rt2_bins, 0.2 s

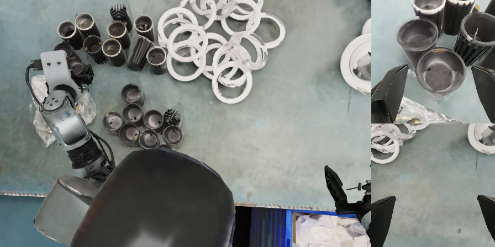R 238 -266 194, 71 36 -61, 41 -91 -7, 82. L 246 361 71, 72 39 -58, 48 -88 0, 66. Camera 95 4 734, 19 8 -98, 39 -92 0

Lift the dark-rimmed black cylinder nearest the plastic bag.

0 128 128 128 128 128 128 25 128 128 128 129 129 128 162
